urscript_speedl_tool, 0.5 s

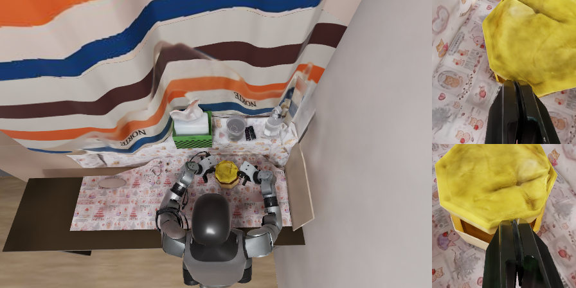R 102 1106 437, -71 60 37, 46 1 89, 0. L -14 1105 455, 67 70 26, 36 -1 -93, 0. Camera 1186, 0 88 48, 100 1 0

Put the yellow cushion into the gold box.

speedl(in_tool([-0.013, 0.009, 0.000, 0.12, 0.00, -0.09]), a=5) # right
rq_move(255) # right
speedl(in_tool([-0.008, 0.012, 0.014, 0.10, 0.00, -0.10]), a=5) # left
rq_move(255) # left
